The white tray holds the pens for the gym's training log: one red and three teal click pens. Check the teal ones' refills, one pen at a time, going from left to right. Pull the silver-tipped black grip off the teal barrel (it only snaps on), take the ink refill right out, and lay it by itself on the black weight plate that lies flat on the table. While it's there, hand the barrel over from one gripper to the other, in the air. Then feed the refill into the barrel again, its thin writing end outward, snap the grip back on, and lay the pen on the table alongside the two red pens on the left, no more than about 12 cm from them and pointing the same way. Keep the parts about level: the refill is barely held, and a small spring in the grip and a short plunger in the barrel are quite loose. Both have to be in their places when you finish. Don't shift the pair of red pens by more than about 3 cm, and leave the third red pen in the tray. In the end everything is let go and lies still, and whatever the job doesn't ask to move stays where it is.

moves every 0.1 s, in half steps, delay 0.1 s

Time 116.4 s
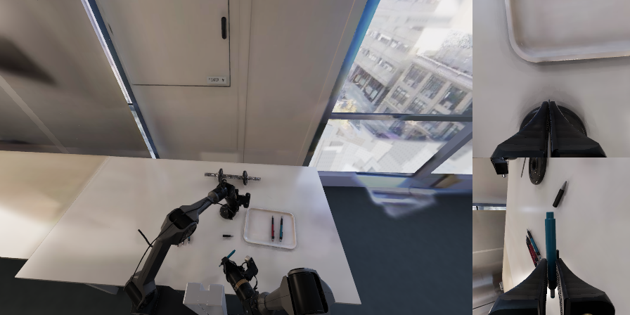C545 R490717311453548574534587465009 L505729374521597508479512403001

L520512503
L518510503
L516506501
L512506501
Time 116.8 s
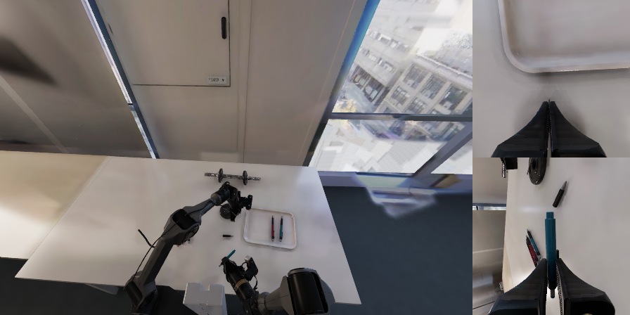C545 R490717311453548574534587465009 L507732374521597508479512403001

L510508503
L508506503
L504506502
L504500502
